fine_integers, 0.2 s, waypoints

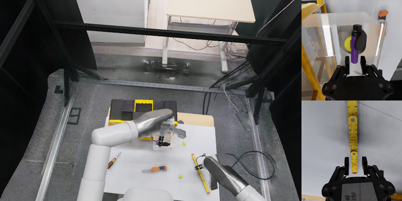R 329 -299 59, 9 4 -100, -38 92 0, 26. L 423 -27 194, -9 3 -100, -99 -8 8, 23. Camera 56 15 1346, 48 3 -87, 10 -99 2
32859,-29907,5919,-5935,29879,299,2610,42258,-2698,19448,22739,-21059,-1274,2265

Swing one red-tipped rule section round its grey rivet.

32858,-29906,5918,-5949,29876,283,2670,42231,-2695,19624,22736,-21056,-1261,2201
